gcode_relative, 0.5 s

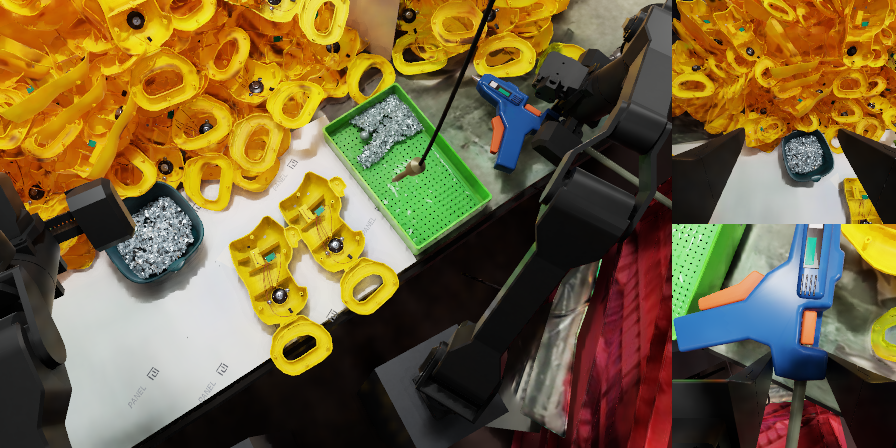R 261 -501 70, 23 19 -95, 51 -86 -5, 40. L 355 163 296, 77 -3 -64, -4 -100 0, 86. Camera 33 -18 852, 29 -15 -95, -46 -89 0

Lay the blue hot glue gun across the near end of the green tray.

T1 G91 G1 X1.6 Y25.0 Z1.3 A0.2 B0.4 C10.2 S26.2
